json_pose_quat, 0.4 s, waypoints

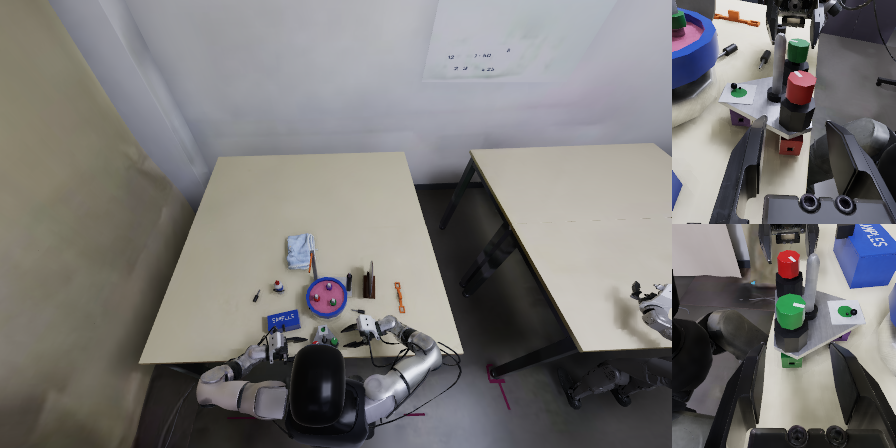R 200 -59 73, -16 93 -33, 99 16 -5, 44. L 173 81 70, 17 -97 -19, -98 -18 3, 42. Camera -65 -41 1072, 62 1 -79, 0 -100 -2
{"right": {"position": [0.200, -0.059, 0.073], "rotation": [0.454, -0.540, -0.610, -0.361], "gripper": 0.044}, "left": {"position": [0.173, 0.081, 0.070], "rotation": [0.416, 0.601, -0.485, 0.480], "gripper": 0.042}}

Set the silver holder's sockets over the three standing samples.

{"right": {"position": [0.188, -0.020, 0.049], "rotation": [0.447, -0.528, -0.623, -0.365]}, "left": {"position": [0.173, 0.083, 0.069], "rotation": [0.414, 0.602, -0.485, 0.480], "gripper": 0.044}}
